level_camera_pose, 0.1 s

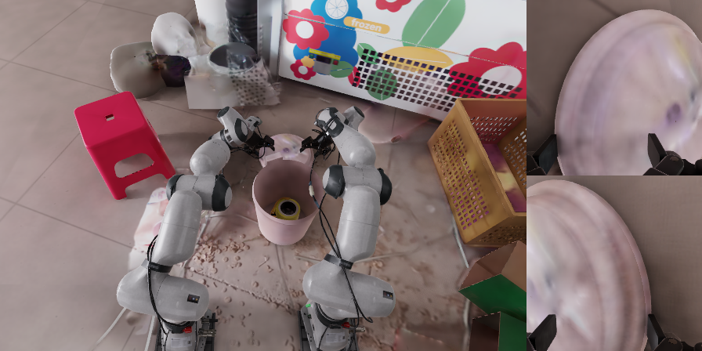R 246 1248 938, -54 84 -3, 84 54 1, 89. L 39 1247 943, 57 82 0, 82 -57 -1, 89. Camera 1274, 1 84 54, 100 -2 0
R561812485446584497584554501089 L510812486557582500582443499089

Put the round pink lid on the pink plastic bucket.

R554813486442582497582558502089 L517812485557582501582443500089
